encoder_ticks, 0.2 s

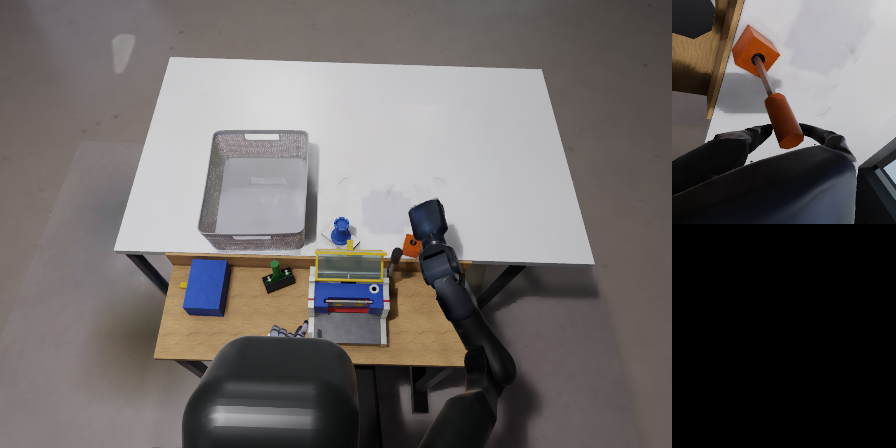R joints -43 -36 23 -3 -73 3 47, 571 -280 166, 42 -19 -89, 85 43 31, 24, tips -18 97 165, -19 139 179, -22 93 113, -40 97 114, -58 100 109. L joints 8 5 -27 -5 107 5 49, 320 14 81, 88 -37 -30, 15 -38 91, 26, tips -11 110 156, -12 161 164, 3 107 105, 22 112 108, 41 115 108. Camera 29 -47 1141, 48 -1 -88, 2 -100 2
1556,1640,2307,2020,1221,2080,2579,24,-18,97,165,-19,139,179,-22,93,113,-40,97,114,-58,100,109,2138,2110,1742,1995,3271,2099,2605,26,-11,110,156,-12,161,164,3,107,105,22,112,108,41,115,108

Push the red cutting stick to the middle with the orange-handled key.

1564,1644,2311,2021,1216,2082,2571,0,-18,97,165,-19,139,179,-22,93,113,-40,97,114,-58,100,109,2138,2110,1742,1995,3271,2099,2605,31,-11,110,156,-12,160,164,3,107,105,22,112,108,41,115,108
